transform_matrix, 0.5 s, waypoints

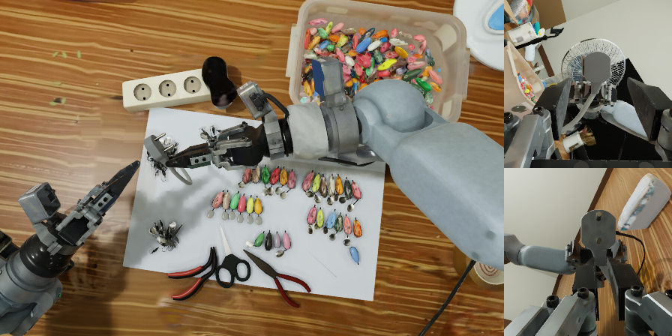R 363 88 230, -22 97 -6, 47 5 -88, 11. L 347 149 227, 64 -72 28, -42 -2 91, 50. Camera 304 -3 748, 10 -3 -99, 0 -100 3
right matrix: 0.854 0.473 -0.216 0.363 0.216 0.054 0.975 0.088 0.473 -0.879 -0.056 0.230; gripper: 0.011
left matrix: 0.645 -0.423 0.636 0.347 0.694 -0.024 -0.720 0.149 0.320 0.906 0.278 0.227; gripper: 0.050

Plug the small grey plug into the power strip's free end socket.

right matrix: 0.854 0.473 -0.216 0.364 0.216 0.055 0.975 0.088 0.473 -0.879 -0.055 0.230; gripper: 0.000
left matrix: 0.652 -0.420 0.631 0.375 0.693 -0.007 -0.721 0.115 0.308 0.907 0.287 0.238
